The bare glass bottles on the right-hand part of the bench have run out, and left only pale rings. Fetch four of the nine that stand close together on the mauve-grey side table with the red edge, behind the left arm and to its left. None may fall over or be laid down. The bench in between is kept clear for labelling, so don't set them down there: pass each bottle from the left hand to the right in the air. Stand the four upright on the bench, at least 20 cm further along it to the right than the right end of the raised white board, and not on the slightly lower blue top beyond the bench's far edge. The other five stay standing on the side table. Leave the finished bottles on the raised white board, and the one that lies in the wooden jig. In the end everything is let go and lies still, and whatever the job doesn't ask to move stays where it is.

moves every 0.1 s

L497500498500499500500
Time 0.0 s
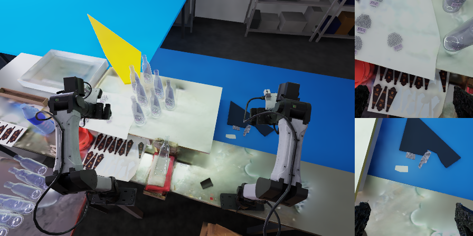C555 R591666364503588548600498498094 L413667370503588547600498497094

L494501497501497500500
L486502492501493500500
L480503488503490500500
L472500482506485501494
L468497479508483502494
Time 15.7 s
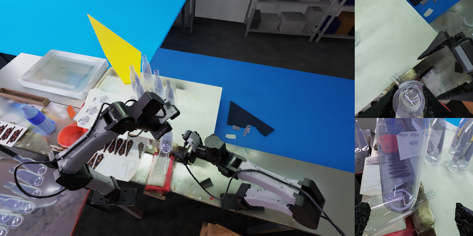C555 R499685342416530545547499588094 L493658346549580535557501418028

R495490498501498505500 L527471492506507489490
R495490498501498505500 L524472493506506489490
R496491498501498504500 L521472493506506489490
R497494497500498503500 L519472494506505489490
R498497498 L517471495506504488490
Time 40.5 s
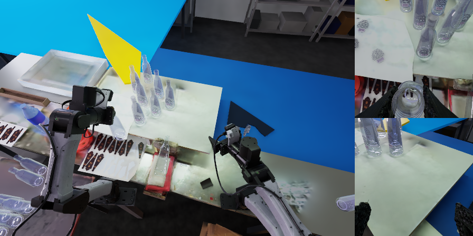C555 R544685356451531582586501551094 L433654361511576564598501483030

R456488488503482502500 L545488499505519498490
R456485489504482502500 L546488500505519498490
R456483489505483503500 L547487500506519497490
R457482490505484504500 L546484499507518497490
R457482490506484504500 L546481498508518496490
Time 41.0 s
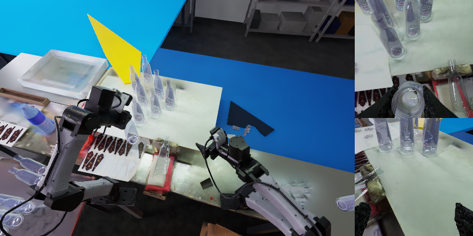C555 R528687350434533567572501570094 L450656358526578557590501457030

R457481489506485505500 L548480499508518495490
R456480489506485505500 L549478500509517494490
R456479488505485506500 L550475500509517493490
R456479489505486506500 L550472499510516492490
R456480488505487506500 L550471498510515492490
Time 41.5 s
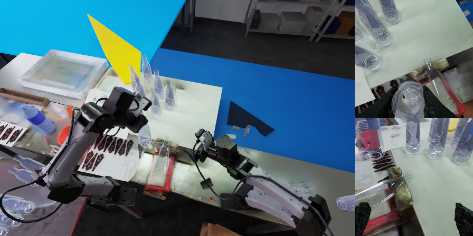C555 R512687345422533553557501582094 L468658354538579548578501437030

R458480487505487507500 L551472495509515491490
R461480489505489507500 L550473494509515491490
R469481493504492507500 L549473493508514491490
R475481495504494506500 L549472491508514491490
R484481499503496506500 L548471490508513490490
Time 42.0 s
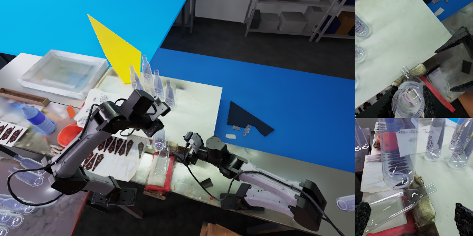C555 R501686341416531544547500588094 L485658349547579539563501422030

R489483501503498505500 L543472490507512490490
R491485502502498505500 L535473491507509490490
R492487501502498504500 L530472493507507490490
R492488501502498504500 L527472493506506490490
R492488501502498504500 L525472495506505490490
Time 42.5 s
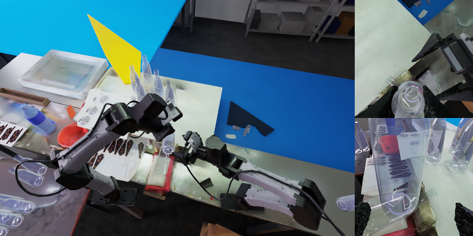C555 R500685341415529544546500589094 L495658344551579533554501416030

R494489500501498504500 L522473497506505490490
R496493499 L520474497506504490490
R498496499 L518473498506503490490
L518472498506503490490
L518472498506503489490
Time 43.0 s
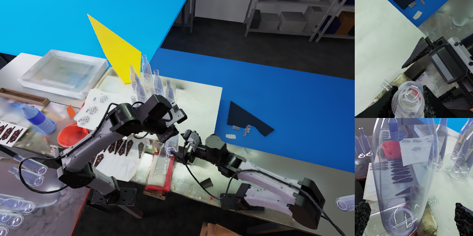C555 R498682341414526543545500589094 L499658343552579531550501414030

L518472497505503489490
L516473498505503490490
L514473499505502490490
L512474500505502490490
L510474500505501490490
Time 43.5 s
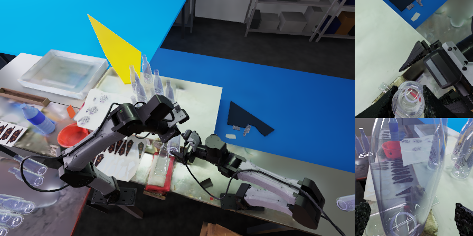C555 R498682341413526543545500590094 L501658342553579531549501413030

L510474499505501490490
L511474499505501490490
L509476500505501491490
L506482501504501493490
L503490501502500496490
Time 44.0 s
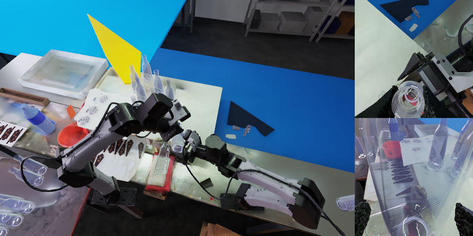C555 R498682341413526543545500589094 L504652342559573533548501412030

L500495500
L499497499
L499497499
L499498499
L499498499
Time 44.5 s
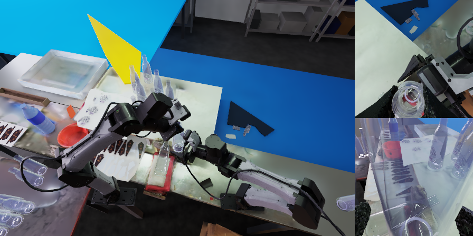C555 R498682341413526543545500589094 L504651342560573533548501412030

hold
hold
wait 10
R500501500500501499460
R500501500500501499460
R500501501500501499460
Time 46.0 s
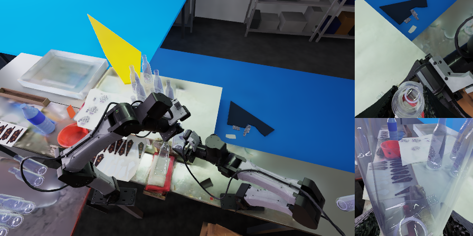C555 R498682342414526544545500589062 L504651342560573533548500412029

R500500499500500500460
R500500499500500500460
R500500499500500500460
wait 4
L499500501500500500514
L500500501500500500514
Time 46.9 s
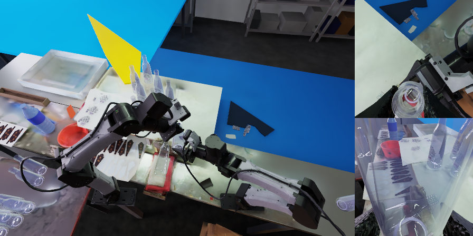C555 R498682342414526544545500589062 L504651342560573533548500412030

L500500501500500500513
R499493502502500503490 L498507500
R498487504504500505490 L498515500497500505500
R498486504504500505490 L499516500497500506500
R502486505504501505490 L496516498497500506500
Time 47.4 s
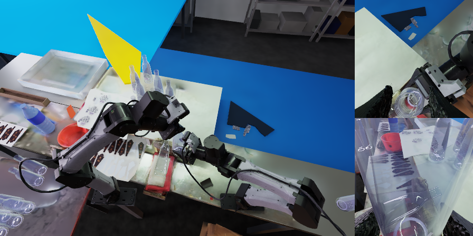C555 R499686341415532542545501589062 L504647342564568535548500412042

R505487505504502505490 L493515496497500505500
R514489509503505504490 L484514492497500505500
R523490511503507504490 L476511487497500505500
R535492514503510503490 L464506485498498504500
R541496515502512502490 L456505486498496503500
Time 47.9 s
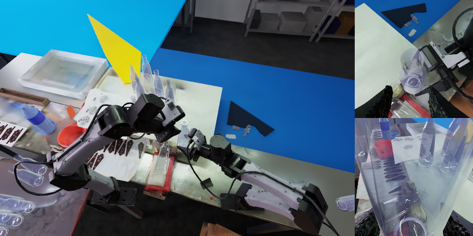C555 R505682345417526550552500585062 L499648339564569535548500412042

R544502516500513500490 L451510495498492504500
R544508515499514498490 L450514504497489505500
R544512514498514497490 L452517509496487506500
R544514513497514497490 L453519511496486506500
R545513513497515497490 L454519510496485506500
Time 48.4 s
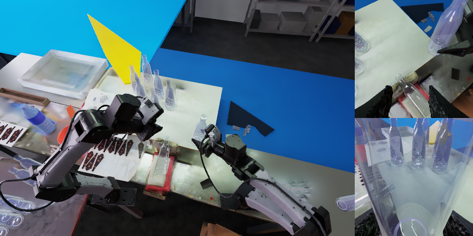C555 R523680352429523567569500573062 L481648343558568545562500421042

R544513513497515497490 L453519509496485505500
R543513512497515497490 L453517509496484504500
R543514511497516498490 L453517509495483504500
R543515511497516498490 L455517508495483504505
R543514511497516498490 L456518507495483504505
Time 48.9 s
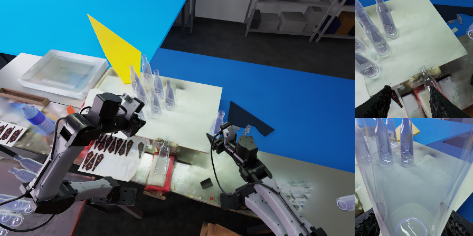C555 R541681358448524582584500554062 L463649350545568558579500439046

R543513511497517498490 L456519507494482504500
R542513511497517498490 L456519506494481504500
R541513510498517499490 L456519505494481503500
R543513510498518499490 L456519505494480503500
R544513510498518499490 L455519505495480502500
